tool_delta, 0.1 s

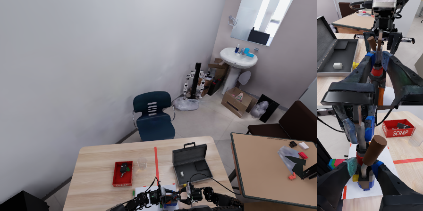R 102 1092 287, -97 25 0, 1 5 100, 24. L 90 1051 287, 98 10 17, 17 0 -99, 10. Camera 1256, -1 71 70, 100 1 0

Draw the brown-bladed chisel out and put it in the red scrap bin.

R498500500500499500486 L509500500500500500490
